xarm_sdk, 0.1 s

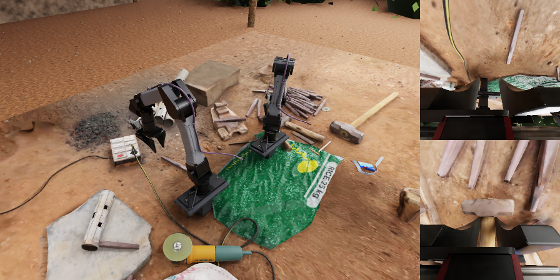R 169 -499 60, 52 -34 -79, -57 -82 -1, 35. L 299 243 190, -2 0 -100, 14 -99 0, 48. Camera -538 734 966, 56 -56 -61, -71 -71 0
right.set_servo_cartesian([169.0, -498.9, 60.1, -179.1, -38.3, -35.2])
right.set_gripper_position(344)
left.set_servo_cartesian([298.8, 242.7, 189.8, -179.9, 1.0, 8.3])
left.set_gripper_position(465)

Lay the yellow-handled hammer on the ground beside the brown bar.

right.set_servo_cartesian([181.0, -513.7, 83.1, -180.5, -41.8, -34.4])
right.set_gripper_position(0)
left.set_servo_cartesian([298.8, 242.6, 189.7, -179.9, 1.1, 8.2])
left.set_gripper_position(467)
